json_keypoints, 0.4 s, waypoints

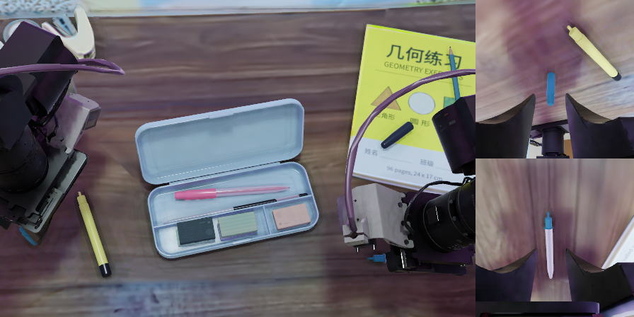R 175 -247 28, 0 34 -94, 100 1 0, 39. L 210 209 49, 1 0 -100, -44 -90 0, 40. Camera 1 11 699, 41 -7 -91, -4 -100 6
{"right": {"points": [175.2, -287.8, 141.0, 146.0, -246.8, 28.2, 204.7, -246.3, 28.4]}, "left": {"points": [209.1, 208.6, 168.9, 196.7, 181.4, 48.9, 223.2, 235.6, 49.0]}}

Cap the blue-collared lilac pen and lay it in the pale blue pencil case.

{"right": {"points": [174.2, -285.6, 125.0, 143.4, -244.8, 12.4, 203.2, -244.0, 12.2]}, "left": {"points": [210.2, 207.2, 152.4, 194.2, 182.0, 32.4, 221.2, 235.9, 32.6]}}
